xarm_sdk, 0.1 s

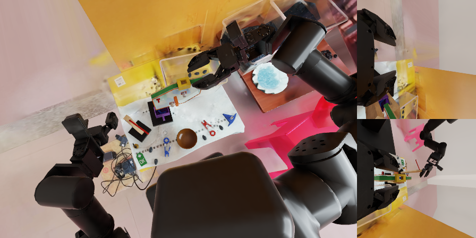R 410 -157 349, 17 85 -50, 98 -20 1, 50. L 483 223 231, 80 -13 -59, -16 -99 1, 82. Camera 158 26 900, 24 -13 -96, -45 -89 1
right.set_servo_cartesian([410.2, -157.3, 349.5, 179.4, -59.9, 79.2])
right.set_gripper_position(512)
left.set_servo_cartesian([482.6, 223.3, 231.3, 178.6, -53.9, -7.8])
left.set_gripper_position(850)

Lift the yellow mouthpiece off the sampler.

right.set_servo_cartesian([408.7, -148.9, 339.3, 179.5, -59.9, 79.3])
right.set_gripper_position(510)
